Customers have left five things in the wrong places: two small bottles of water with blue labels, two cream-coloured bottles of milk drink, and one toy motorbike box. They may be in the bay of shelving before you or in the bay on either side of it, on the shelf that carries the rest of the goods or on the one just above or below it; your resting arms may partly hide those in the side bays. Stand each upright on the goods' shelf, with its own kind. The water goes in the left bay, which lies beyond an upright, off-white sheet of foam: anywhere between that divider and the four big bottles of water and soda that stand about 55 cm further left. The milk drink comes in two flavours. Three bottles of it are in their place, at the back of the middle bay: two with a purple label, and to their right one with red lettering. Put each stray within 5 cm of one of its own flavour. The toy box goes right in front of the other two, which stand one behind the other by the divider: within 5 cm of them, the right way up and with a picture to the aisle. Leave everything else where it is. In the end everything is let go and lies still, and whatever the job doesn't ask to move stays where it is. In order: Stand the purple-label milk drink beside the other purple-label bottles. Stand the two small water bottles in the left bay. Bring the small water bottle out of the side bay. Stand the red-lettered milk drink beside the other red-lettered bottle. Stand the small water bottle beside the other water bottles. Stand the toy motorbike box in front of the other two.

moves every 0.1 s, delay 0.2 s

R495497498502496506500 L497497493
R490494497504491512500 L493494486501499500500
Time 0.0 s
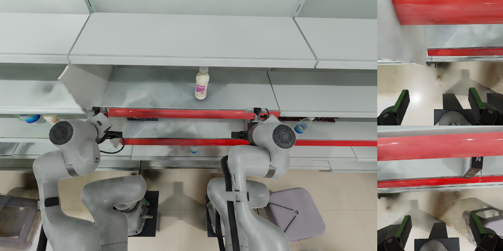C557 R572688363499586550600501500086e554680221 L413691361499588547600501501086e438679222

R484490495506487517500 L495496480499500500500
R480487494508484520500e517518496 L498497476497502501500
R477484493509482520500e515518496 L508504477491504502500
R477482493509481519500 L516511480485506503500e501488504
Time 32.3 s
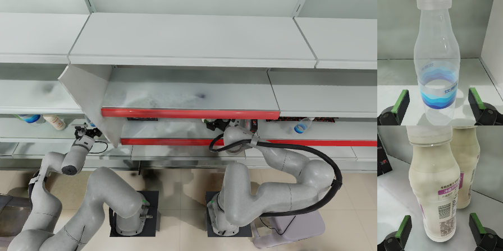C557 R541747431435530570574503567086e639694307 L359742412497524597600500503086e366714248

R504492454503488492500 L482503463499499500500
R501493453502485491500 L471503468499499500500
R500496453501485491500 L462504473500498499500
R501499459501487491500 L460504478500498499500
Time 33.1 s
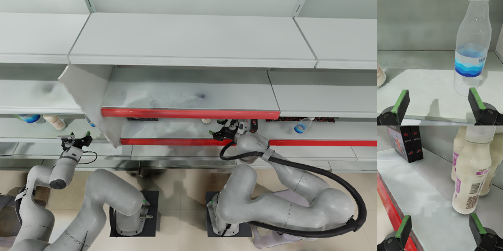C557 R543743408423534554558499582086e634683276 L343742397490523597599501510086e372706241

R518503462498490494500 L457500496502499500500
R515502470499493496500 L466499497
R521503470499495496500 L468498498502500500500
R524504468499496496500 L469496499502500500500
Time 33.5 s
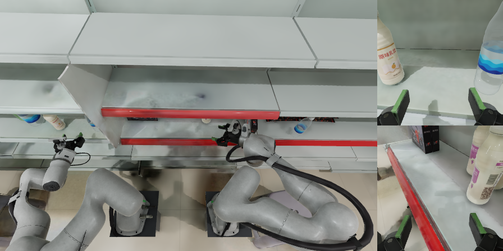C557 R546743397419539544548499588086e627679264 L331744395486522597599501514086e370706243

R525504468499497496500 L469496499503500500500
R532505470498501497500e465499454 L469495499503499500500
R536506472498504498500e462500455 L470494500503499500500e487492514
R538506474498506499500 L472493501504499500500e487493514
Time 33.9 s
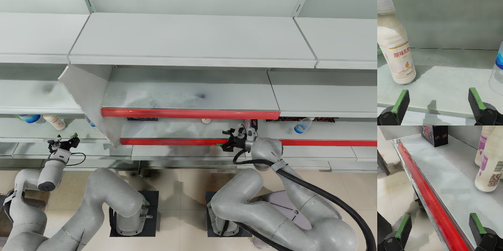C557 R553744388418542539544503590086e619678252 L323745395484521596599502516086e367706245

R541505478498508500500 L474495501503500501500
R544504482498510501500 L476498500502500502500
R546505485498511500500 L475497499502500503500
R549504489499512500500 L475495500502499503500
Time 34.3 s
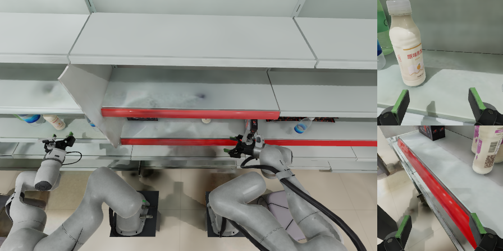C557 R563745379420543542550508586086e607677240 L317744396482519597598499518086e365706248

R550503492500512500500e474505481 L475494500502499503500
R550501494500512500500e478507484 L476494501502499503500
R550499498501512500500 L477493502503499503500
R551497500502513500500 L478492503503500503500
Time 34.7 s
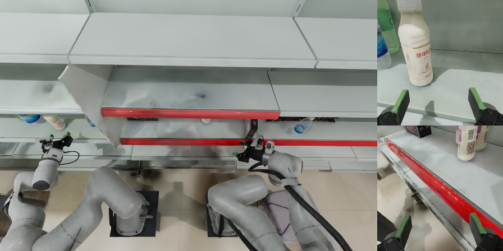C557 R577746375426543551560510579086e597677233 L312745397480519596598499520086e363707250

R550495502502513501500 L478491503504500502500
R551493505503513501500 L479491504504499502500
R551490507504513501500 L481492505504499502500
R551489510505513501500 L482492505504499502500
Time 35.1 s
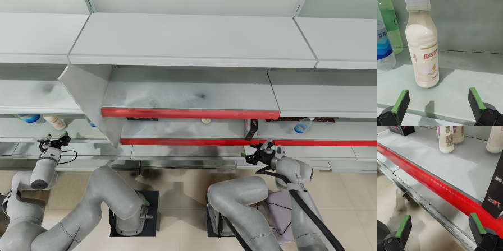C557 R591747373433545559570510571086e592677230 L308746398479519596598500521086e362707253

R552488512505513501500 L482491505504499502500
R553487513505513500500 L481490505504499502500
R553486514506513500500 L482490505504499503500
R554486515506513500500e507522497 L483489504504499503500
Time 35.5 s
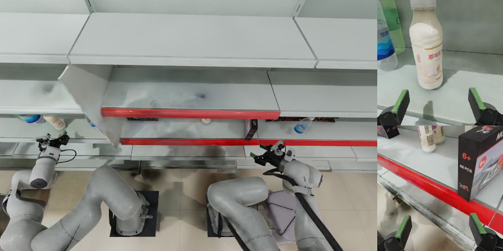C557 R605746373440544567577509563086e590678229 L305746399479519596598499522086e360708255

R554485515506514500500e509522498 L484488504505499503500
R553485516506513500500 L484487503505499503500
R553486517506513499500 L485487502504500503500e494499508
R554486518506513499500 L487487501504500503500e495497507
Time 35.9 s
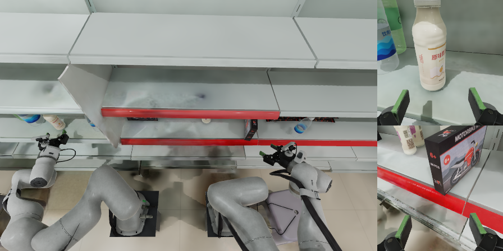C557 R620744373450543575585507553086e591681228 L304747400478518596597499523086e360709256

R554486518506512499500 L488486501504500503500
R554486518506512500500 L490487500503500503500
R554486518506512500500 L491489499503500503500
R554486518506512500500 L492492499502500503500
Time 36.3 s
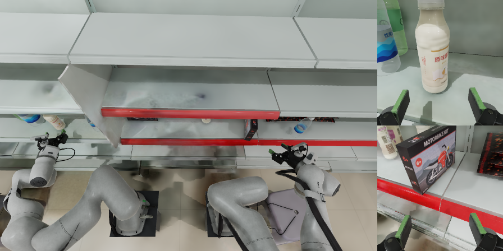C557 R634741375460542582590504543086e593684228 L302746401478517596597499523086e359709257

R554486519506513500500 L495495499
R554486519506513500500 L498497500
R552487518506512500500
R552487518507512500500
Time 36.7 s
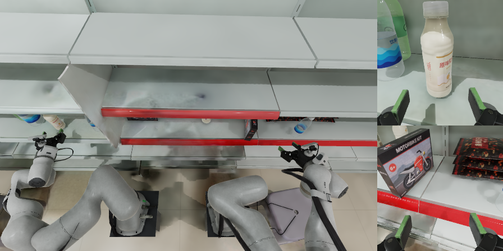C557 R651737377471539588595502530086e597686230 L300744401477514596597501523086e359709258

R553487519507512501500
R547488518506511501500
R544490519506510501500
R540491519506510501500
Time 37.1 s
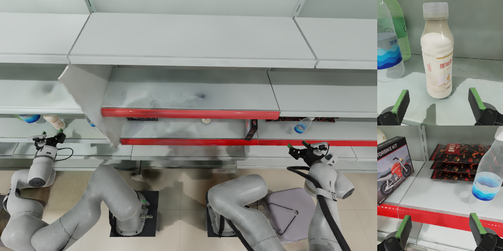C557 R663735379480536591598500521086e601688232 L300744401477514596597501523086e358709258

R536492518506509501500 Le499493501
R529494516505507500500 Le499493501
R525496515505506500500 L503502500
R522497515504506501500 L505502500
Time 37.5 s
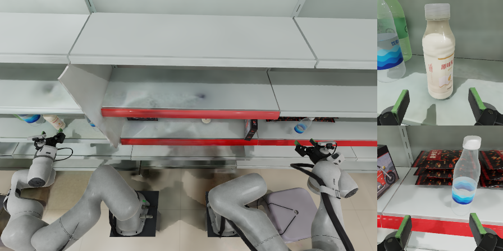C557 R673732382487533593599500513086e605690235 L299743401477513596597501524086e358709258

R520498514504505501500e514504511 L504501499
R518499514504505501500 L502500499
R517500513503504500500
R516501512503504499500
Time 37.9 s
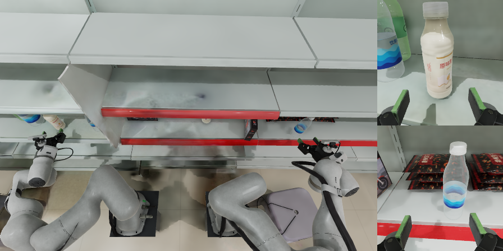C557 R677731384491531595600501509086e607691236 L300744401477514596597501523086e358708258

R516502512503504498500
R515502511502504498500
R512503509502503498500
R510504508502502498500
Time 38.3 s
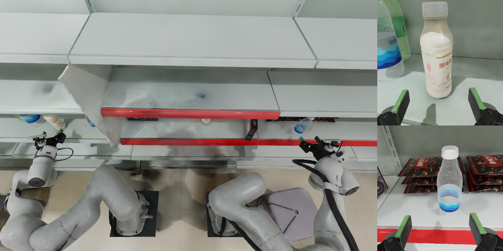C557 R680730386493530595600502507086e609691238 L300744401477515596597501523086e358707258

R509504506502502499500
R508504506502502499500
R508504506
R507504506
R506504506
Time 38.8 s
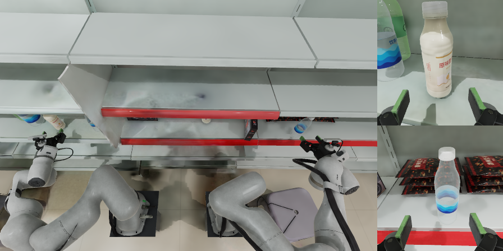C557 R681730387494530595600502506086e610691238 L300744401477515596597501523086e358707258

R504503504
R503501502
hold
hold
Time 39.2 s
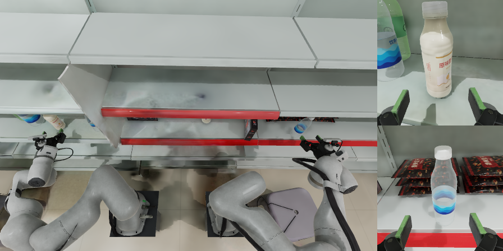C557 R682731388495528596600501505086e611692239 L300744401477515596597501523086e358707258

hold
hold
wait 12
R498499500
R498500500
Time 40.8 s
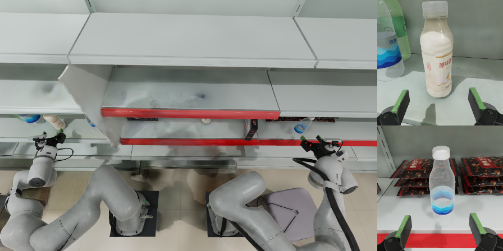C557 R683731388496528596600500504086e612693239 L300744401477514596597501523086e358708258

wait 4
R501501507501500500500 L496499509
R503502515502501500500 L493500519500499499500
R504503527503501500500 L489502532
R505505537504501500500 L485505543
R506506534504501500500 L486507538
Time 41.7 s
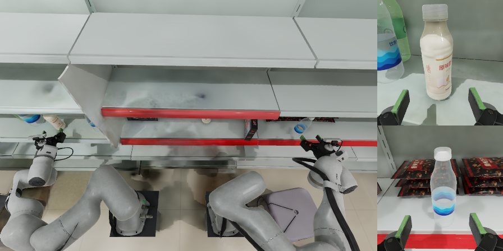C557 R682731389496528596600500505086e612693240 L300743403477514596597500523086e358709259

R507507534503501500500 L486507536
R508507531503502500500e521507524 L485508531
R508506529e519505523 L485507528
R508506524 L486506523
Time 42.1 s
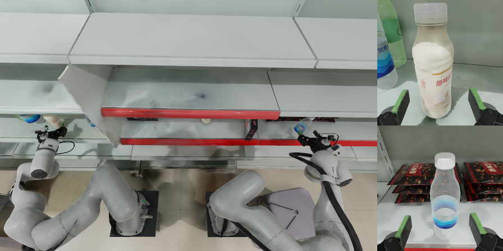C557 R682731399496526597600500504086e618694245 L298744414478513597597499522086e354713266

R507507521 L489505516
R507507518 L491504510
R507507516 L492504506
R507507516 L493504505
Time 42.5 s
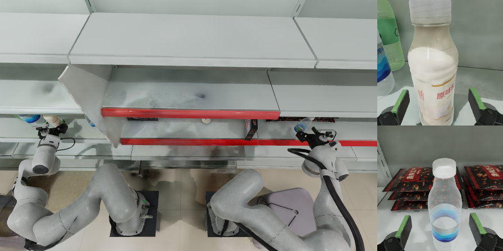C557 R682731404496524597600500504086e621694249 L297744418478513597597499523086e353715270

R507507516 L494503505
R507507516 L496503505
R507507516 L498502505
R507507513 L499501503
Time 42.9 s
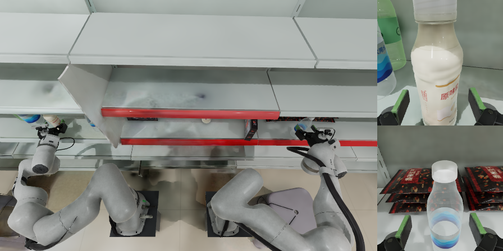C557 R682731407496524597600500504086e623694251 L296745419477514596597500524086e353715271

R507507511e508500512
R507506508e506500510
R507506507
R507505506
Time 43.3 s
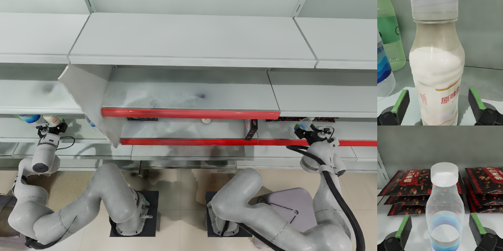C557 R682732409496524597600500504086e624694253 L295745420477515596597500524086e353715272

R507505506
R505505506
R503505504
R502503502
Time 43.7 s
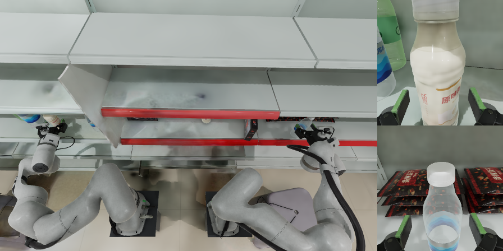C557 R683732410497524597600500503086e624694253 L295745420476515596597500524086e353715272

hold
hold
hold
R499500498
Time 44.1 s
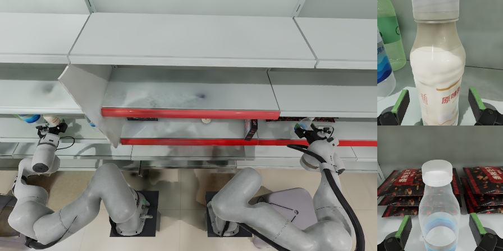C557 R684733411497524597600500503086e625694255 L295745420476515596597500524086e353715272

R499500499
R499500499
R499500499
R499500499
R499500499
R499500499
R499500499
R499500499
R499500499
R498500499
R498500499
R498500499
R498500499
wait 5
